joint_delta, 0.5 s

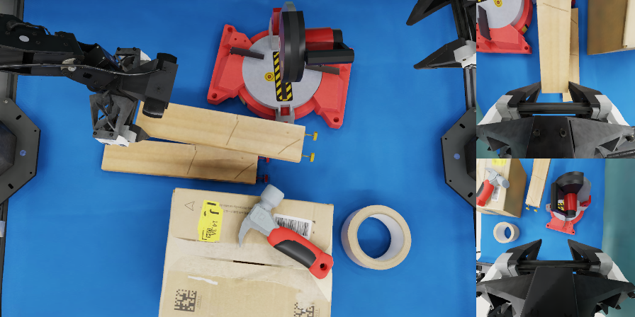R joints -53 -34 39 26 68 -54, 127 -254 235, -5 46 -88, 100 9 -1, 63. L joints 18 -9 46 -21 36 42, 54 161 94, -7 -33 -94, -99 17 2, 60. Camera -178 7 784, 23 0 -97, 2 -100 1

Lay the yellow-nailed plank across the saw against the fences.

R500500500500500500499 L498629331513535495485
